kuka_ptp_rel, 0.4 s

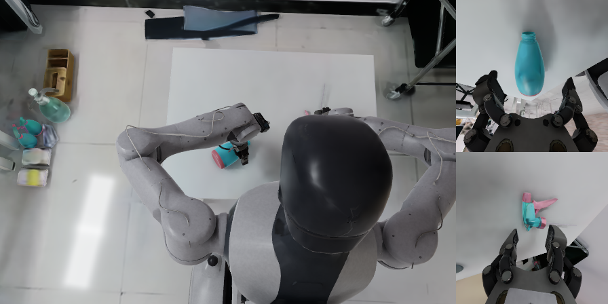R joints 0 -50 -30 -98 -52 -14 49, 443 -172 40, 36 3 -93, 92 16 36, 58. L joints 20 -52 -1 -104 23 12 -81, 316 143 75, -5 6 -100, -82 -57 1, 115. Camera -45 154 1414, 25 1 -97, 4 -100 0

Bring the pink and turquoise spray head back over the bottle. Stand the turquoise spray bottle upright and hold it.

R: PTP_REL {A1 5.59, A2 -6.47, A3 -3.68, A4 8.51, A5 -14.47, A6 -25.20, A7 -19.58}
R: GRIP(51.0)
L: PTP_REL {A1 -3.15, A2 0.12, A3 3.06, A4 -0.22, A5 -2.22, A6 0.81, A7 1.40}
L: GRIP(116.8)
